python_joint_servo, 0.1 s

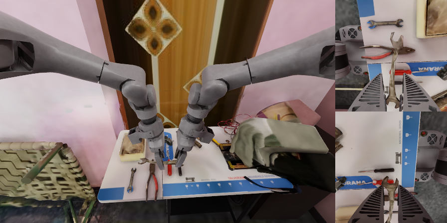R joints 61 -30 -122 -109 -108 47 -27, 448 -17 107, -1 22 -97, -100 -1 1, 38. L joints -64 31 126 -110 107 -47 27, 446 53 102, -1 -18 -98, 100 2 -1, 54. Base. Camera 52 24 632, 84 1 -54, 0 -100 0
right.servo_j([1.057, -0.532, -2.125, -1.898, -1.888, 0.828, -0.477])
right.gripper.move(0.038)
left.servo_j([-1.113, 0.546, 2.205, -1.925, 1.864, -0.827, 0.463])
left.gripper.move(0.054)
base.move(0.000, 0.000, 0.000)

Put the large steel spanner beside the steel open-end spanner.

right.gripper.move(0.000)
left.servo_j([-1.109, 0.546, 2.206, -1.924, 1.865, -0.825, 0.460])
left.gripper.move(0.053)
base.move(0.000, 0.000, 0.001)
